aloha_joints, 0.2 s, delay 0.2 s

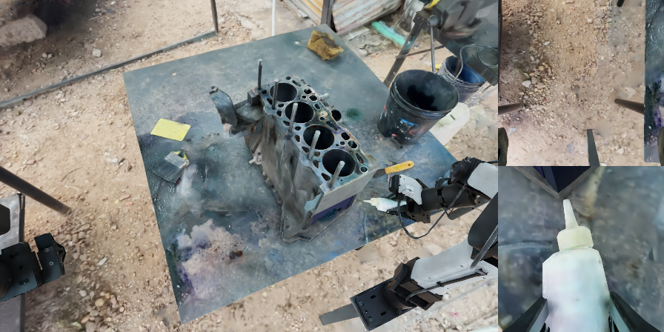R joints -55 91 48 -56 -36 -111, 201 -426 48, 41 44 -80, 78 -62 6, 39. L joints 14 78 99 -83 5 11, 281 364 306, 48 3 -88, 4 -100 -1, 98. Camera 47 69 773, 50 -20 -84, -37 -93 0
[0.243, 1.357, 1.735, -1.450, 0.089, 0.185, 1.00, -0.965, 1.580, 0.834, -0.982, -0.627, -1.936, 0.40]

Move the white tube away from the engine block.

[0.243, 1.357, 1.735, -1.450, 0.089, 0.185, 1.00, -1.028, 1.650, 0.902, -0.853, -0.671, -1.741, 0.32]
